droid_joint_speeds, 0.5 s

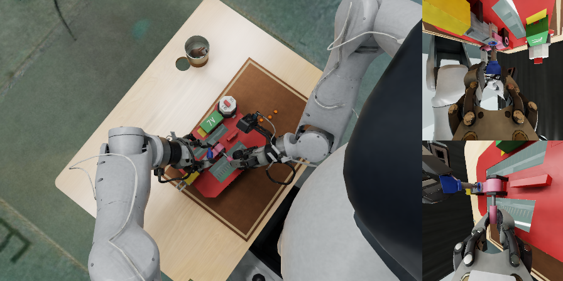R joints -31 -61 -49 -94 45 -11 -50, 240 -28 88, 56 60 -57, -8 -64 -76, 15. L joints 14 -83 35 -47 -91 44 -54, 309 4 159, -54 -49 -68, 66 -75 1, 30. Camera 224 105 1109, 10 -14 -98, -80 -60 0

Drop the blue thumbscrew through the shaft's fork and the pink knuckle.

[0.00, 0.00, 0.00, 0.00, 0.00, 0.00, 0.00, 1.00, -0.03, -0.02, 0.06, 0.00, -0.06, -0.02, 0.00, 1.00]
